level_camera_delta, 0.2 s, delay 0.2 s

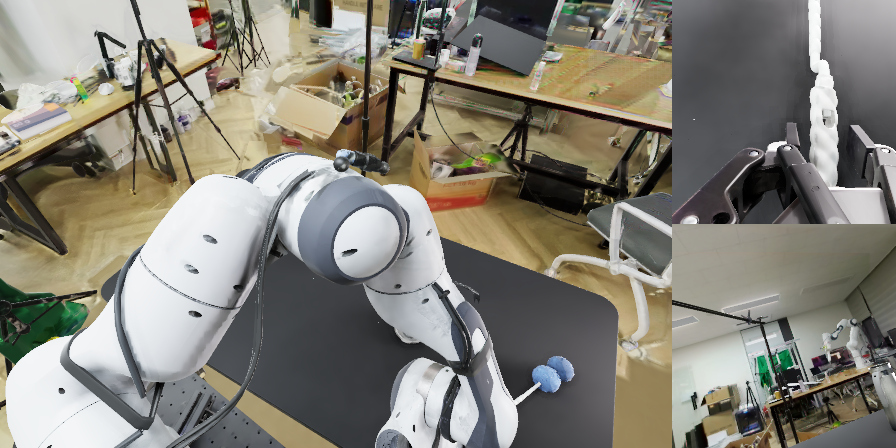R 292 881 276, 60 72 34, 49 0 -87, 38. Camera 901, 0 70 71, 100 0 0

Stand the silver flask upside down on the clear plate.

R490430494502493498499
